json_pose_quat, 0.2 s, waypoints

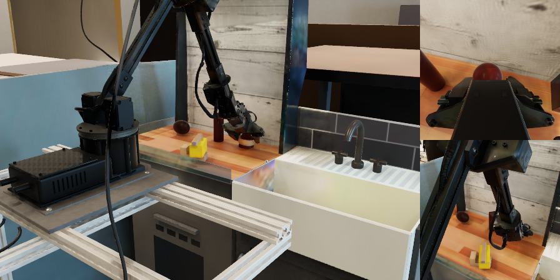R 433 36 28, 78 24 -58, 30 -95 0, 45. Camera -396 -559 329, 72 63 -29, 65 -76 0
{"arm": {"position": [0.433, 0.036, 0.028], "rotation": [0.070, -0.879, -0.133, -0.453], "gripper": 0.045}}

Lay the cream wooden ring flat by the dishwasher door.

{"arm": {"position": [0.432, 0.039, 0.028], "rotation": [0.072, -0.879, -0.134, -0.453], "gripper": 0.032}}
